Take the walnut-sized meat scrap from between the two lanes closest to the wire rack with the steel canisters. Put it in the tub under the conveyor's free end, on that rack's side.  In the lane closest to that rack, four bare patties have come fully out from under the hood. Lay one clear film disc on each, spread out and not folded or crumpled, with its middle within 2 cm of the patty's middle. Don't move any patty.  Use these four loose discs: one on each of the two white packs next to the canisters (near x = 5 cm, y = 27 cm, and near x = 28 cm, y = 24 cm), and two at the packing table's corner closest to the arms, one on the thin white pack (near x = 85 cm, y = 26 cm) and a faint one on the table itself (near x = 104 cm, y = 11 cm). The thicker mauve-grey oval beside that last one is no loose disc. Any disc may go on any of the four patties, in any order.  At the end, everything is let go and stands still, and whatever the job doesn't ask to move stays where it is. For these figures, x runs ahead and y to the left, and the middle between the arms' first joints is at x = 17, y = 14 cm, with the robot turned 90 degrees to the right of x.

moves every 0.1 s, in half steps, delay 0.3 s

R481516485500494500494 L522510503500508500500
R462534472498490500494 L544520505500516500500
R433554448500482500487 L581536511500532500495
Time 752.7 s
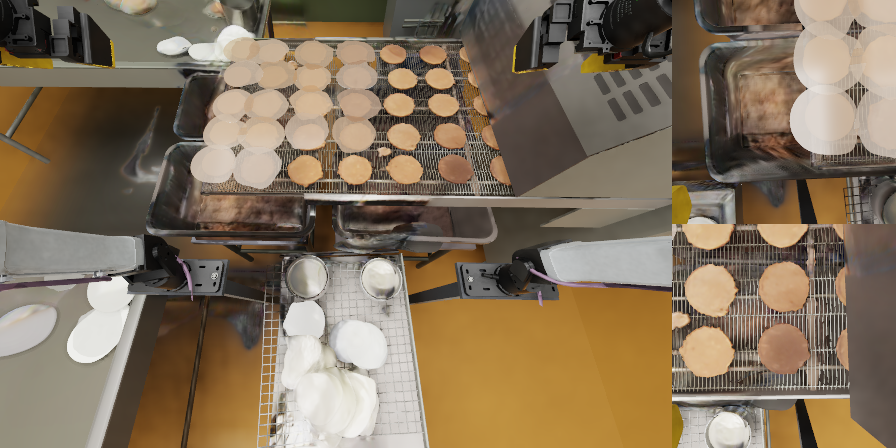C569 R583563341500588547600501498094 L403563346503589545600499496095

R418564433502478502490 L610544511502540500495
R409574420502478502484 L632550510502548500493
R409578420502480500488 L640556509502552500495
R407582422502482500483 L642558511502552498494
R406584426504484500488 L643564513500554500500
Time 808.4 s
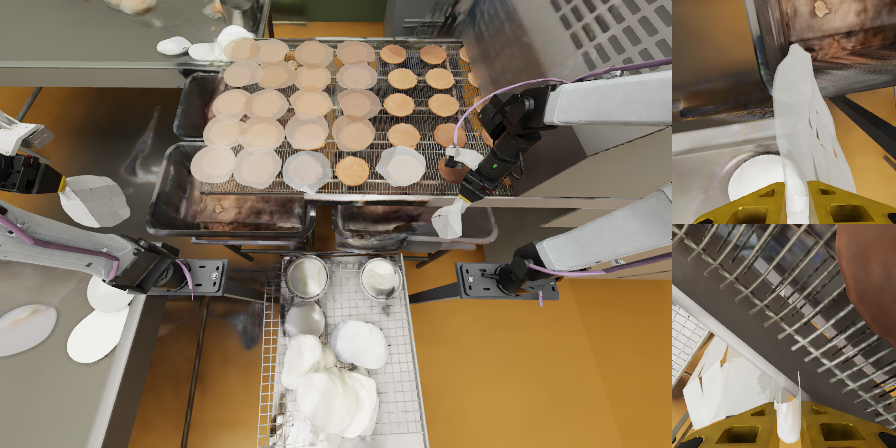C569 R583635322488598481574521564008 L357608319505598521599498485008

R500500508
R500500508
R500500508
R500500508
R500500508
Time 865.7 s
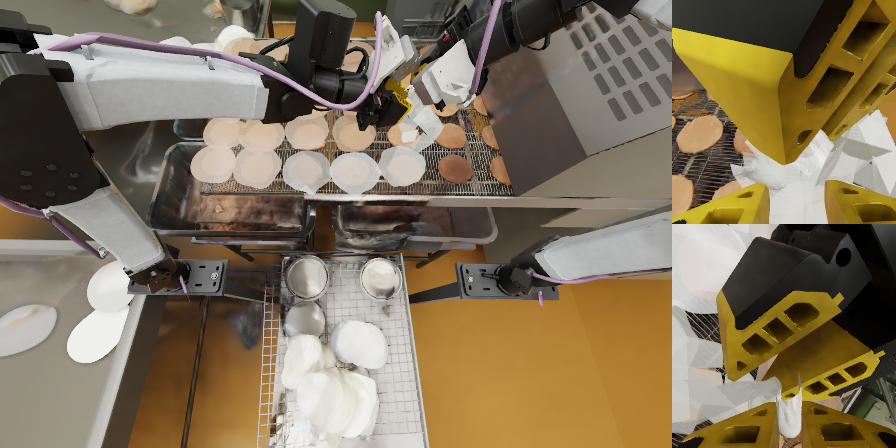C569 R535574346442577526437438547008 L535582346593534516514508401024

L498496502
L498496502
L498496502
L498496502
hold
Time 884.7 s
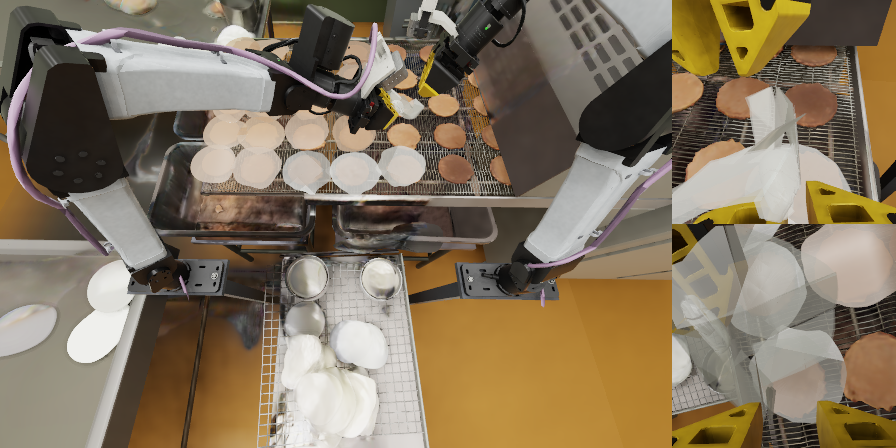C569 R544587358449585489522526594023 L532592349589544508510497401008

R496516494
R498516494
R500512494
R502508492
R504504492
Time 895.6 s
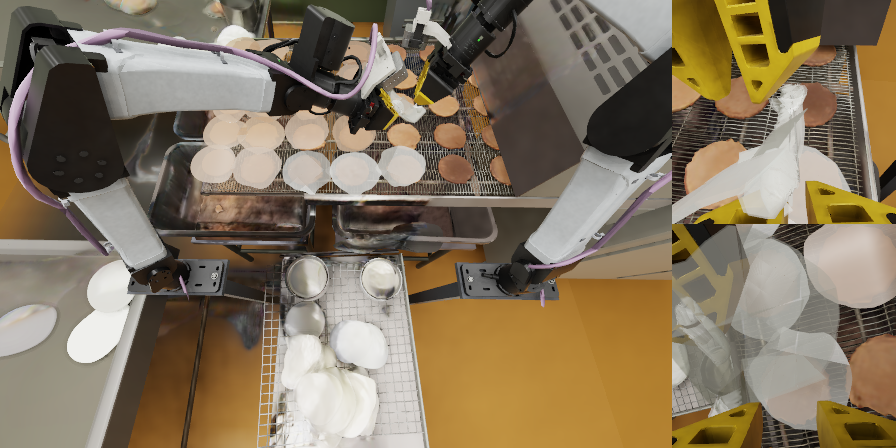C569 R543590356450586489523526594024 L532592349589544508510497401008

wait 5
R502496500
R506490500
R506486498
R504484496
R501488490
R497486486
R497486488
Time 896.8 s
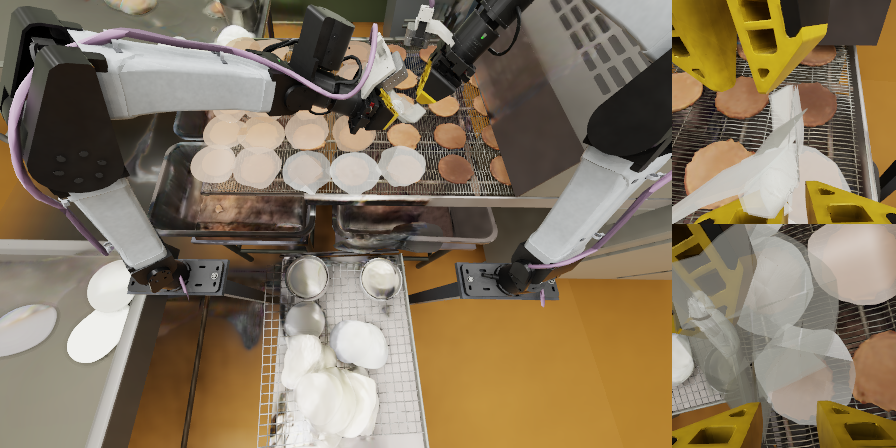C569 R543589355450586488523527594024 L532592349589544508510497401008

R499488486
R499488486
R499488486
R499488484
R499488486
R499488488
R498492492
R498498496
R500502498
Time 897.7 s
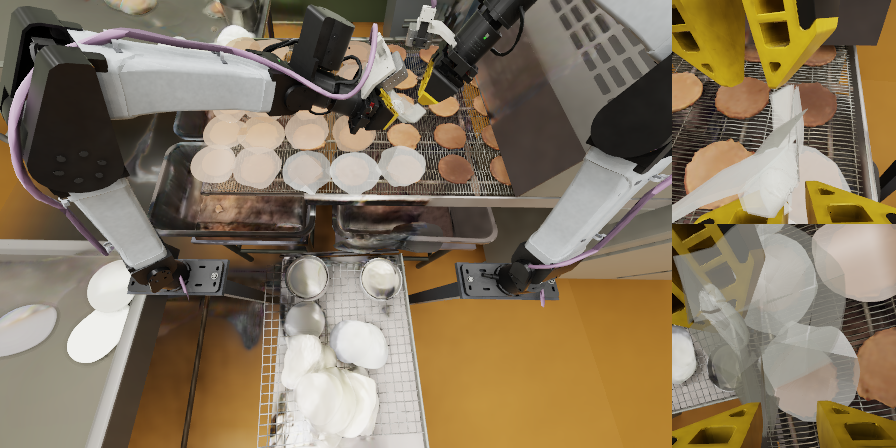C569 R544588354450586488523527594024 L532592349589544508510497401008

hold
hold
hold
hold
hold
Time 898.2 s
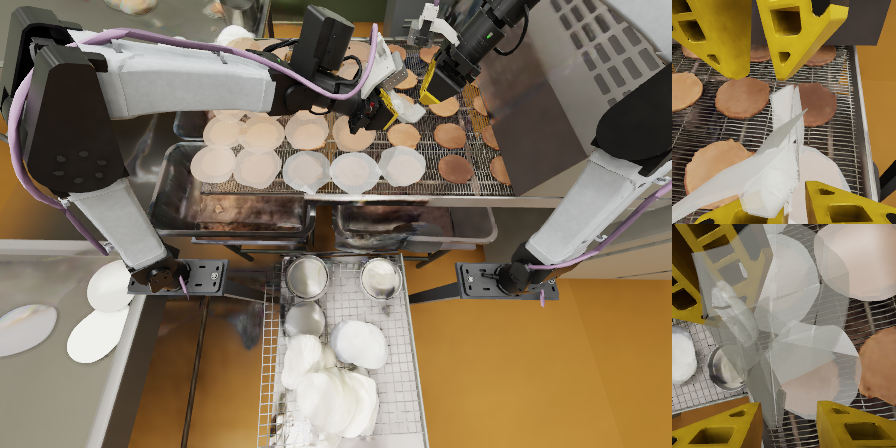C569 R544588353450586488523527594024 L532592349589544508510497401008

R504502494
R511504489
R515508485
R517510485
R511514489
R504518494
R500518500
R498516500
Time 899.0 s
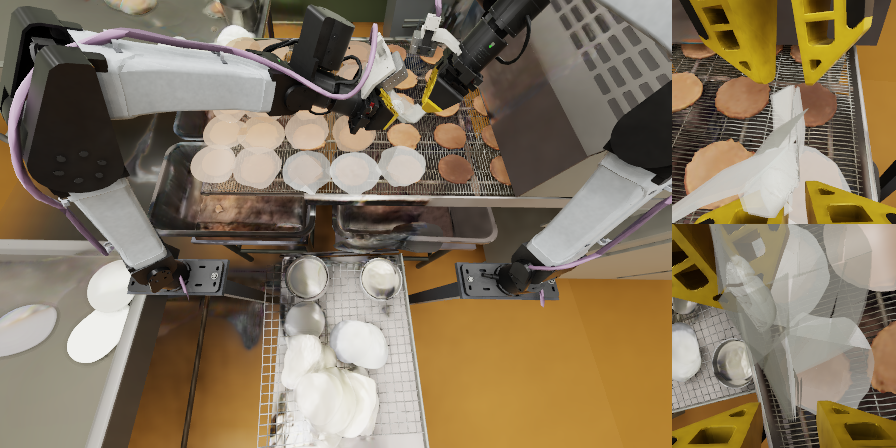C569 R545590350450586487523528593024 L532592349589544508510497401008

R498508500
hold
hold
R502498504
R502498504
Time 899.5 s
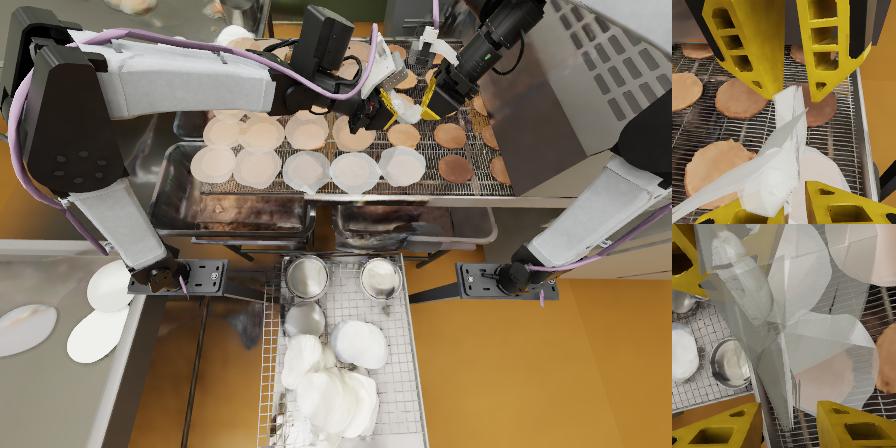C569 R546593349450586487523528593024 L532592349589544508510497401007

hold
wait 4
R500502506 L500500500500500500508
R501504512
R501504516
R501506520
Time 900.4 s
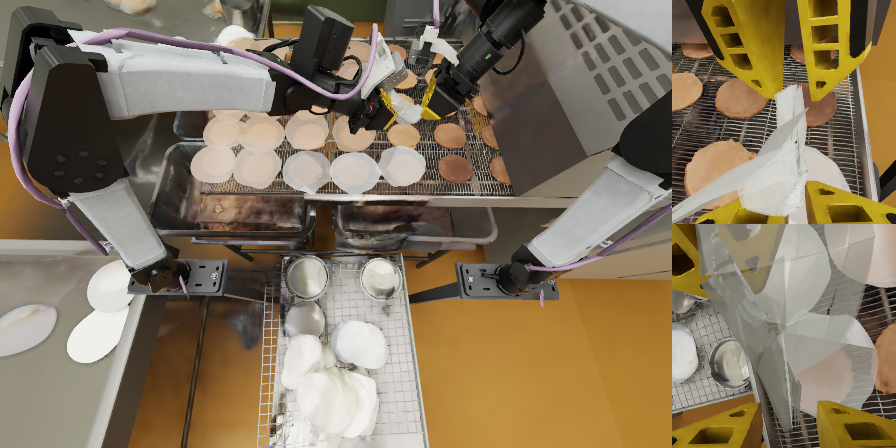C569 R546593349450586488523527593024 L532592349589544508510497401007

R503508524
R504512528
R504516526
R505516520
R509506517
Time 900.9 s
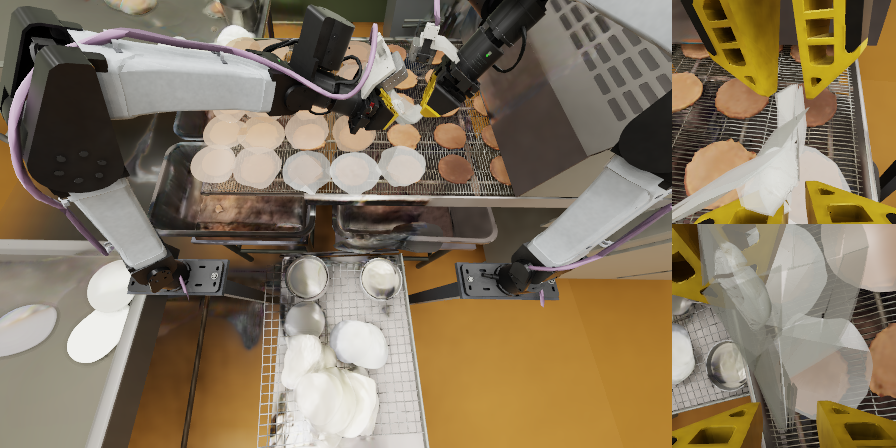C569 R545592350449586489522526594024 L532592349589544508510497401008

R511496515
R513488519
R511488519
R503492524
R494496528
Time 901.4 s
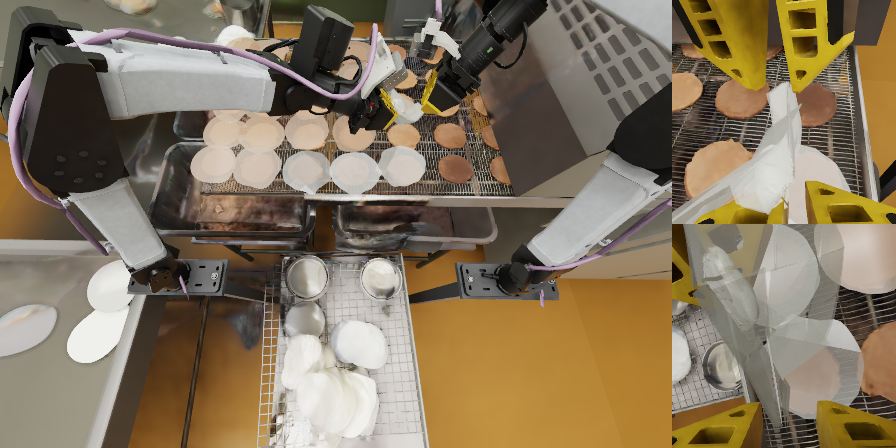C569 R546591352449586489522525594024 L532592349589544508510497401008

R488502527
R485506523
R489510515
R493512512
R496514508494500500500
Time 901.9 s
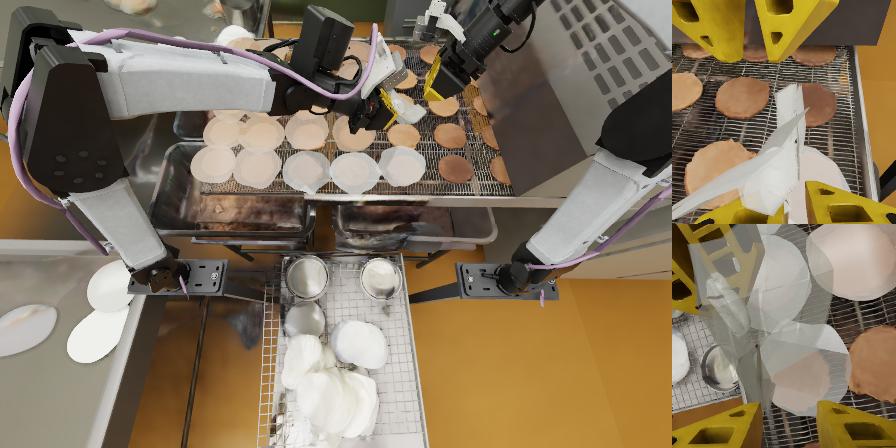C569 R546586355449586491522524595024 L532592349589544508510497401008

R496516508494502500500
R496516508494502500500
R498516504492500498500
R498514504492500498500
R498508506
R498500504
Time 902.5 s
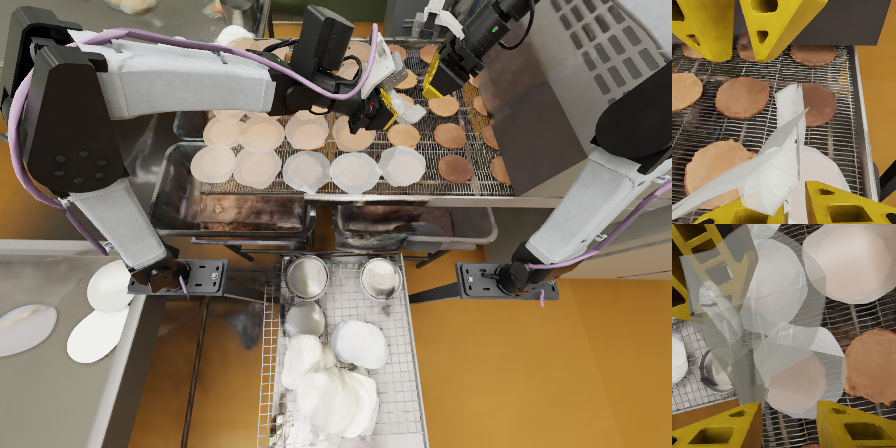C569 R545587356449585490522524594024 L532592349589544508510497401008

R498496502
hold
hold
hold
hold
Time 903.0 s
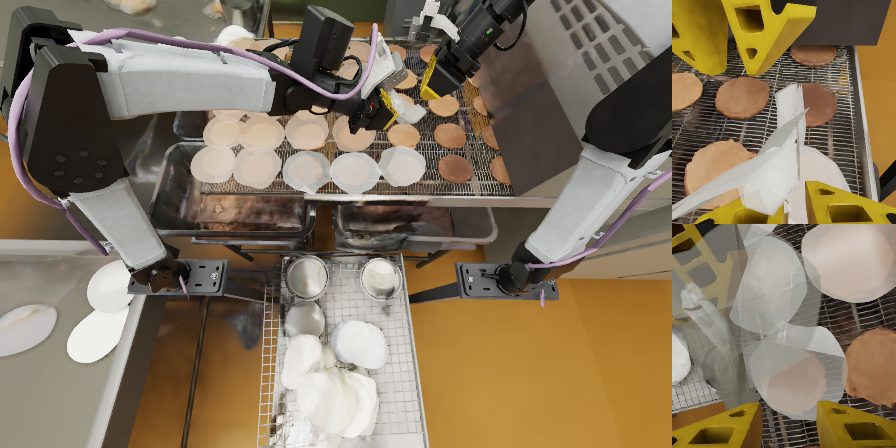C569 R545588357450586489523526594024 L532592349589544508510497401008

hold
L488500501498500506500
L478502501497500512500
R494504500504500506500 L466500502497502518500
R490506501507500512500 L462486506501502518500
R484512497511500519500 L451476513503502520500
R485504491512500525500 L445470517505502520500
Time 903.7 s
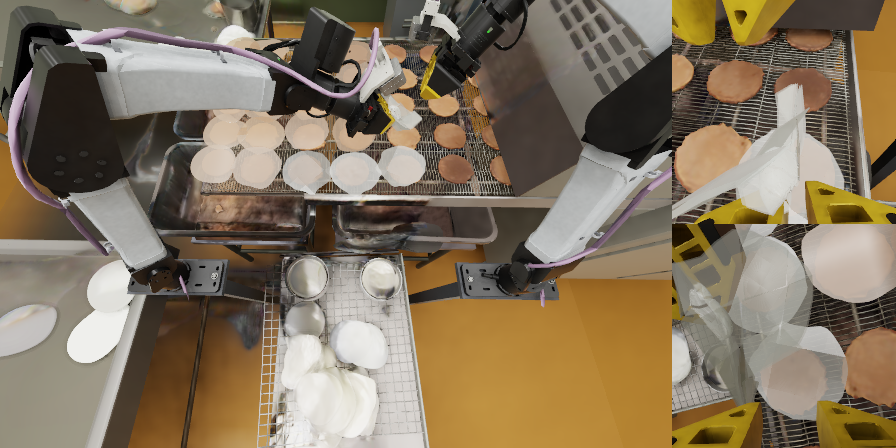C569 R545588357449586489523526594024 L530596347586550505510493401008

R483490487516500529500 L441466518505502520500
R479486487516500533500 L439464518507502522500
R477492487516500537500 L437464516505502522500
R477498485514500537500 L437466518505504524500
R477500483512500539500 L435474518502504526500
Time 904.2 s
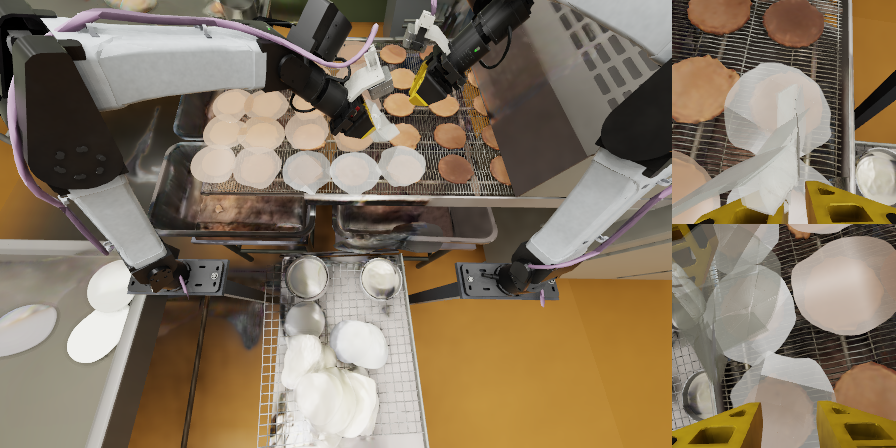C569 R540593360439579496519520596024 L519599346573568498511486402008

R479496485512502541500 L437482522502504526500
R479496483510502541500 L437498520500502530500
R481496481508502541500 L437512520496502532500
R483498481506502538500 L439514518494502532500
R485500481502502536500 L441510520496502530500
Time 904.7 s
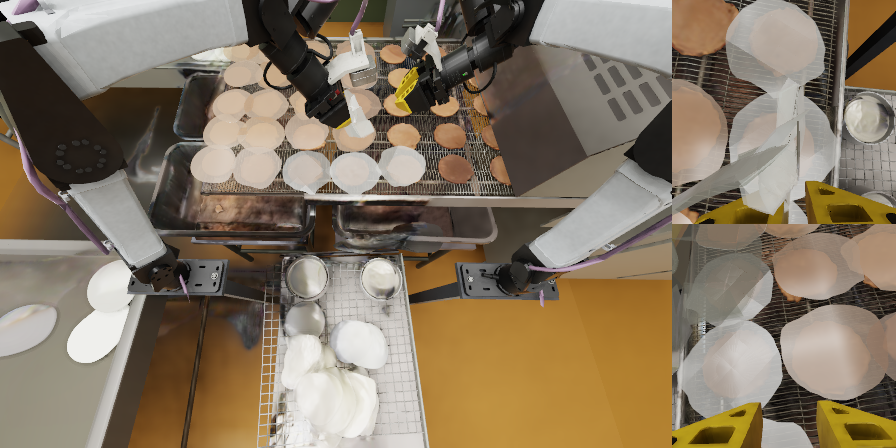C569 R533596361421561506515509599024 L506594346557582493512484402008

R487500479498502534500 L445508519496500526500
R487502479496502532500 L447508519497500524500
R491502479494502528500 L451508515495500522500
R493506480493502524500 L457510515495500522500
R499510480489502513500 L471508512499500514500
